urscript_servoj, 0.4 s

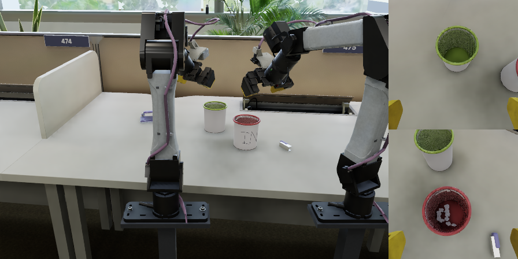R joints 28 84 72 -36 1 2, 359 -45 205, 59 28 -75, 43 -90 0, 93. L joints -2 96 85 -42 21 26, 435 159 211, 55 -38 -75, -56 -83 0, 94. Camera -703 160 536, 92 0 -40, 0 -100 0
servoj([0.4857, 1.4741, 1.2489, -0.6288, 0.0248, 0.0266]) # right
rq_move(4) # right
servoj([-0.0323, 1.6749, 1.4805, -0.7307, 0.3684, 0.4480]) # left
rq_move(2) # left

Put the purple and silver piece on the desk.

rq_move(0) # right
servoj([-0.0326, 1.6808, 1.4790, -0.7322, 0.3712, 0.4482]) # left
rq_move(0) # left
